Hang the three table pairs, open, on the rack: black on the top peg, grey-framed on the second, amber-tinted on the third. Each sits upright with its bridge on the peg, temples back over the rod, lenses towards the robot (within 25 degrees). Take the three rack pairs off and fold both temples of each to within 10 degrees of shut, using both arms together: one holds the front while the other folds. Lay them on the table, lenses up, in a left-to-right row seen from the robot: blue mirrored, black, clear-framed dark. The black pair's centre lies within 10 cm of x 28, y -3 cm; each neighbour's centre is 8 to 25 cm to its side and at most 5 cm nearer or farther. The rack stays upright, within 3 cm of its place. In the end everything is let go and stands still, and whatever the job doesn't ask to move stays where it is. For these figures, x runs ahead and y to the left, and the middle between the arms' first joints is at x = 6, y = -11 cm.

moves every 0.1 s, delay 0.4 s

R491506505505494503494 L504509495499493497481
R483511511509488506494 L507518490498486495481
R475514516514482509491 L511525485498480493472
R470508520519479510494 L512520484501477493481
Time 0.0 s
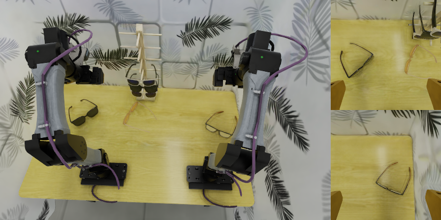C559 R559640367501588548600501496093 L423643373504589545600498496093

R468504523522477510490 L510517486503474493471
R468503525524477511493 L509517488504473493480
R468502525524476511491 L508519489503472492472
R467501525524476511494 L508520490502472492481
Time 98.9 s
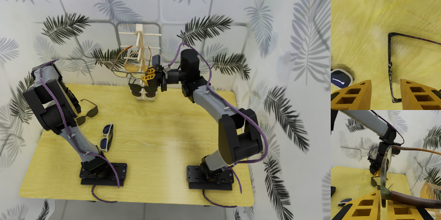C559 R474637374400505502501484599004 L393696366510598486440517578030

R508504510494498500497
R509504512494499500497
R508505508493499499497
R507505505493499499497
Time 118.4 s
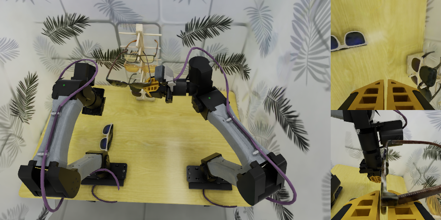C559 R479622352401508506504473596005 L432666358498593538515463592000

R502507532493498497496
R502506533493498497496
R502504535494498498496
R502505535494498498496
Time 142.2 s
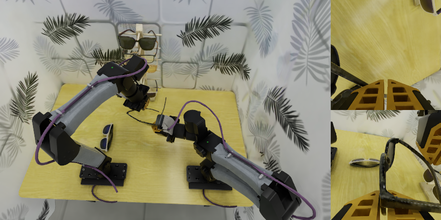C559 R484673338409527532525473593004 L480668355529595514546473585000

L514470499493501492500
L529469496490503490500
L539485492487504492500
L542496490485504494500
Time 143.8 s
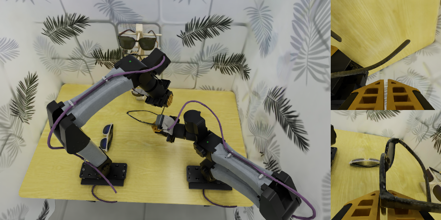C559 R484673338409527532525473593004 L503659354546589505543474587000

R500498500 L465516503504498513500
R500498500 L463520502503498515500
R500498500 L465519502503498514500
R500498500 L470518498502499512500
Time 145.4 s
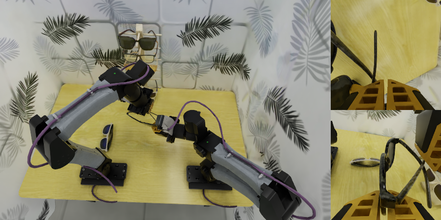C559 R484674338409527531524473593004 L483667354530594517541471586000

L490510498498500505500
L492507499499500504500
L495504499
L497502499
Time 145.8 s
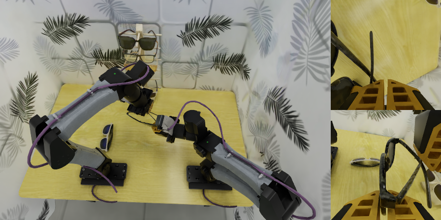C559 R484674338409527531524473593004 L482668353529594516542472587000

hold
hold
hold
L496486499499500500514
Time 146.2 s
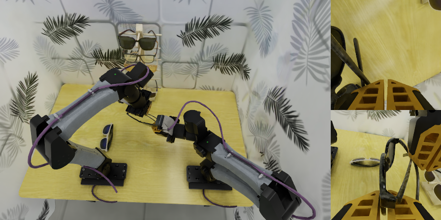C559 R484674338409527531524473593004 L480670353526595515543475587000

L493471499500500499506
L492465498
R500498501491504504497 L491473496502501494509
R500499501482507508497 L489487494502501491514
R500500501463513515497 L487498493503501487526
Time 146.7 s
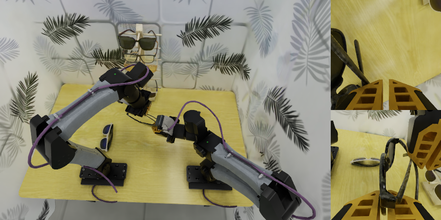C559 R484674337409528531524474594004 L479669353525596515542475587005

R500500501448517521497 L490504492504502483519
R500501501437520525497 L496507495506504480528
R500501501432522527497 L501504500508505477519
R500501501430522528497 L504502503510505476527
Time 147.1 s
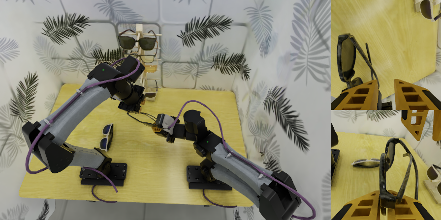C559 R484673337409527531527483595004 L473663353526595518540472588020

R500501501430522528497 L504500504511506476518
R500501502449517520497 L509501504511506478520
R500500502468511513497 L513500505510507481511
R500500502483506507497 L517496507509507484506
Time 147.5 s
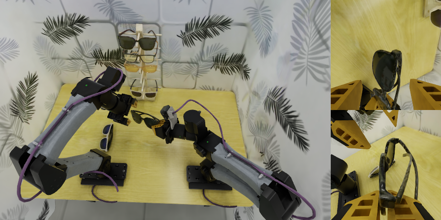C559 R484673337409527531541550576004 L464670348538590521532466588061

R500500502491504504497 L518494509508506487500
R500499501495503503497 L519493510508505489500
R500499501497502502497 L518494509507505491500
L518494509507504492500
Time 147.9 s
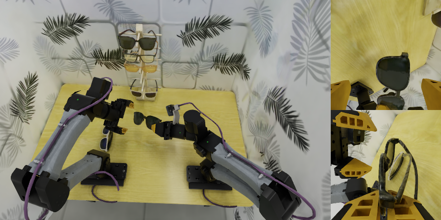C559 R484673337409527531539580546004 L462674346548585524528459587080

L518494508506504492500
L519495507506503492500
L516493507505502492500
L515490507505502492500
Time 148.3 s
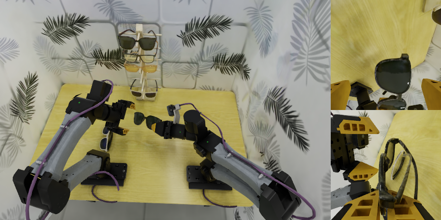C559 R484673338409527531538583540004 L463677347551582526527456586081

L513488508505502493500
L513488507504502493500
L512489507504502493500
L512489507504502493500
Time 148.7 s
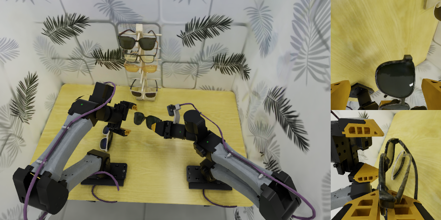C559 R484673338409527531538584539004 L465678347552582526529455585081

L512490506503502494500
L509492504502501495500
L506494502501501497500
L503496502
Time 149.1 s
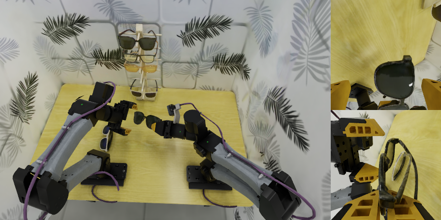C559 R484673338409526532538584539004 L465678348553581527528453584081

L501498501
hold
hold
hold
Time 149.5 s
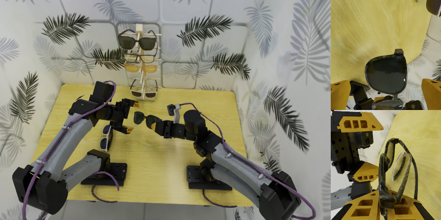C559 R484673338409526532538584539004 L468676349557577528527450582081

hold
L500498501
hold
hold
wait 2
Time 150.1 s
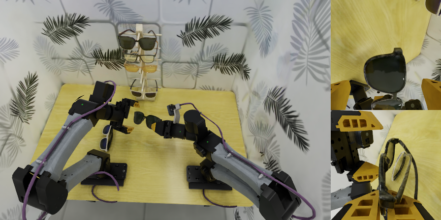C559 R484673338409526532538584540004 L468676349557577528527450582081

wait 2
L501504501
L504508502
L503507502
L503510503
L502513504
L502515503
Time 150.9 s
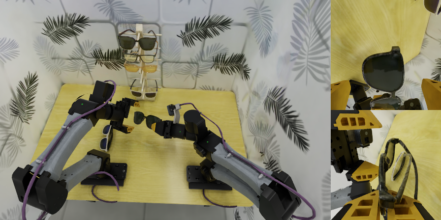C559 R484673338409526532538583540004 L469675349558577528527449582081

L501518503
L500518504500497502500
L500518504500497502500
L498516504500497502500
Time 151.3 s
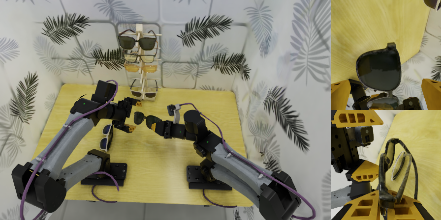C559 R484673338409527532538583540004 L471675350559576528528449581081

L497513504500497503500
L496512503500498503500
L496512502500498503500
L495511501500498503500
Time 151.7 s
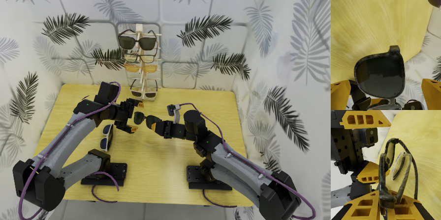C559 R484673338409527532538583540004 L472678350560576527527449582081

L495511501500498503500
L496509501500498503500
L497505501
L498502501
